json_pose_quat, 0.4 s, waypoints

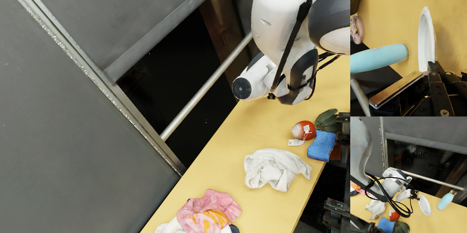R 598 -347 138, 0 -80 -60, 1 60 -80, 3. Camera 310 365 743, 69 -44 -58, -72 -52 -46
{"arm": {"position": [0.598, -0.347, 0.138], "rotation": [0.002, 0.005, 0.896, -0.445], "gripper": 0.003}}

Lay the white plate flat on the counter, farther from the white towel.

{"arm": {"position": [0.491, -0.428, 0.139], "rotation": [-0.096, 0.198, 0.876, -0.430], "gripper": 0.000}}
